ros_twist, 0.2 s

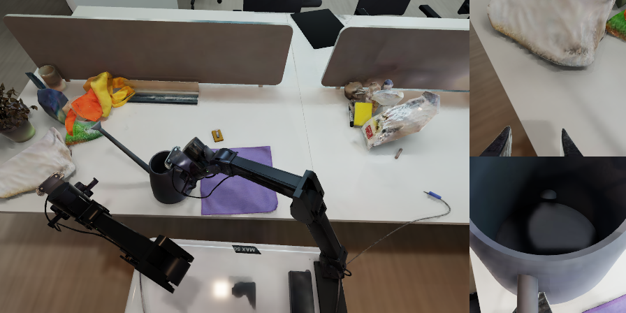R 254 208 133, 16 60 -79, 96 -29 -3, 4. L 149 560 162, 43 74 -52, 86 -50 0, 34. Camera -151 32 926, 53 0 -85, 4 -100 2

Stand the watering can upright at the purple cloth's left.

right_twist: {linear: {x: -0.008, y: 0.041, z: -0.042}, angular: {x: 0.02, y: 0.00, z: 0.01}}
right_gripper: {position: 0.000}
left_twist: {linear: {x: 0.000, y: 0.000, z: 0.000}, angular: {x: 0.00, y: 0.00, z: 0.00}}
left_gripper: {position: 0.035}
